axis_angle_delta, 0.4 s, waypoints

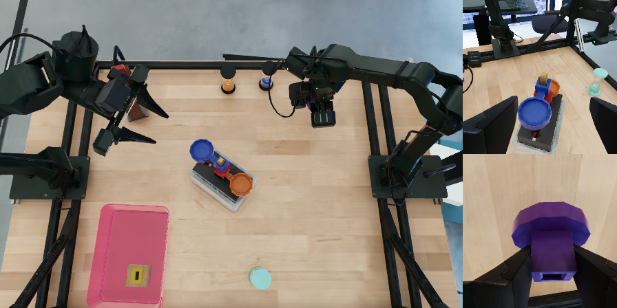R 214 -262 75, 18 -19 -97, 98 3 17, 26. L 28 145 323, -33 -85 -41, -93 37 0, 55. Camera -226 -8 932, 31 0 -95, 0 -100 -1

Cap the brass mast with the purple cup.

right position: -3.3 2.9 1.0; rotation: 1.00 0.02 0.02 11.4; gripper: 0.0
left position: 0.0 0.0 0.0; gripper: 5.5
